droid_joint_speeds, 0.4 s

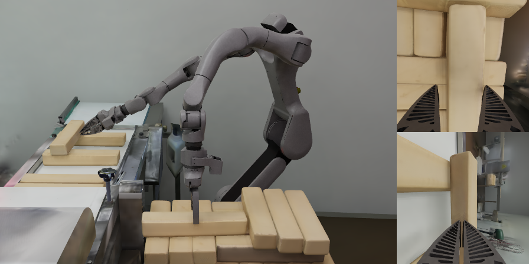R joints -18 -46 -75 -64 0 -35 -1, 799 -471 115, 83 -30 -46, 43 -17 89, 5. L joints -40 -4 -152 -74 23 -25 34, 521 423 84, 2 10 -99, 28 95 10, 101. Camera 977 1682 876, -33 -88 -34, -94 35 0

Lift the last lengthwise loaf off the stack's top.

[-0.06, -0.09, 0.08, -0.21, -0.05, -0.11, 0.04, 0.95, -0.01, -0.02, -0.01, -0.03, -0.01, 0.00, -0.01, 0.16]
